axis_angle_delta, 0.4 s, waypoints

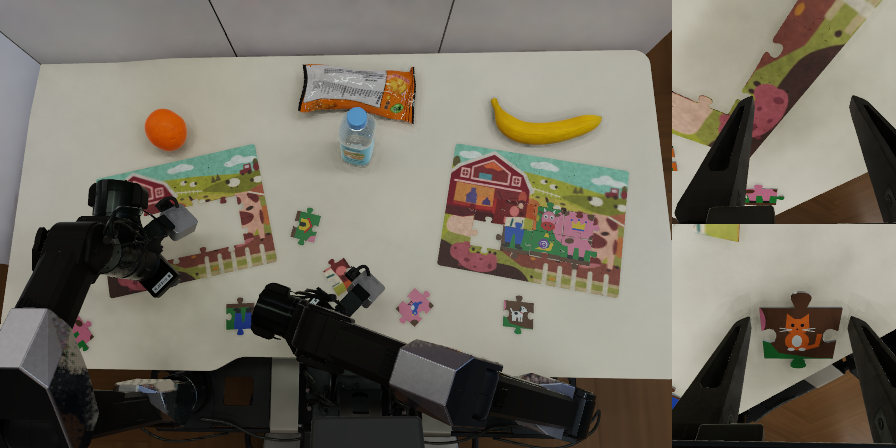R 128 46 24, 0 0 -100, -69 -73 0, 60. L 223 329 66, 0 0 -100, -69 -72 1, 59. Camera 147 -2 849, 19 5 -98, 1 -100 -5

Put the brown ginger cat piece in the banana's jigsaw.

right position: -0.3 0.2 -1.4; rotation: 0.88 0.29 0.38 0.4; gripper: 5.8
left position: 0.0 0.0 0.0; rotation: -0.17 0.97 0.20 0.1; gripper: 5.9
